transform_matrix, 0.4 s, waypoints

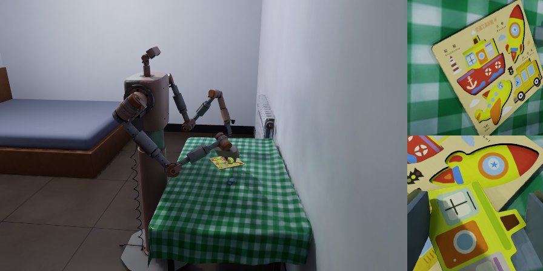R 505 -3 61, 23 63 -74, 95 -32 2, 49. L 492 225 155, 30 -49 -82, -1 -86 51, 78. Camera 513 -1776 863, -10 93 -34, 99 10 0
right matrix: 0.226 0.948 0.226 0.505 0.710 -0.319 0.628 -0.003 0.667 0.019 -0.745 0.061; gripper: 0.049
left matrix: 0.955 -0.007 0.295 0.492 0.146 -0.859 -0.491 0.225 0.257 0.512 -0.820 0.155; gripper: 0.078

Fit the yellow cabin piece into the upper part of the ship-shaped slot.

right matrix: 0.045 0.997 0.065 0.499 0.742 -0.077 0.666 0.096 0.669 0.018 -0.743 0.062; gripper: 0.044
left matrix: 0.955 -0.006 0.295 0.492 0.146 -0.859 -0.490 0.225 0.257 0.511 -0.820 0.155
